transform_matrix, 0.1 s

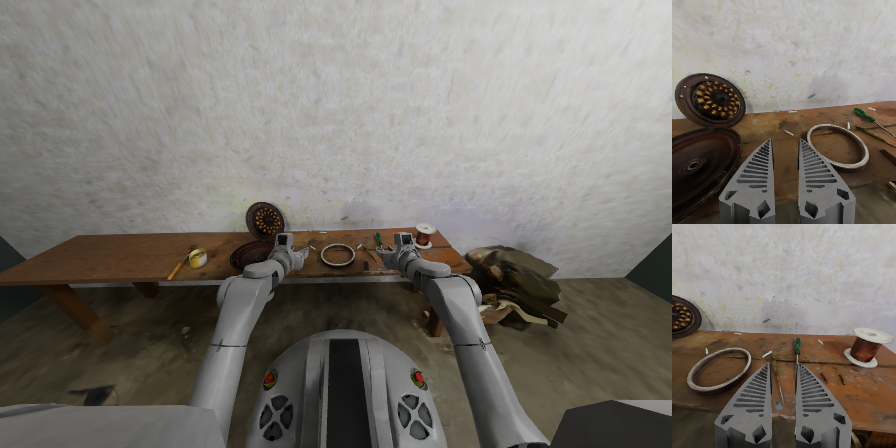R 500 -178 104, 90 11 -42, 12 -99 0, 45. L 499 173 105, 90 -11 -42, -12 -99 0, 46. Base. Camera -125 22 594, 86 0 -51, 0 -100 -1
right matrix: 0.416 0.123 0.901 0.500 0.051 -0.992 0.112 -0.178 0.908 0.000 -0.419 0.104; gripper: 0.045
left matrix: 0.420 -0.122 0.899 0.499 -0.053 -0.993 -0.110 0.173 0.906 -0.002 -0.423 0.105; gripper: 0.046
base: 0.000 0.000 0.000

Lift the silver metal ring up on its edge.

right matrix: 0.416 0.122 0.901 0.500 0.051 -0.993 0.111 -0.178 0.908 0.000 -0.419 0.104
left matrix: 0.419 -0.122 0.900 0.500 -0.053 -0.993 -0.110 0.173 0.906 -0.001 -0.423 0.105
base: 0.002 0.000 0.000
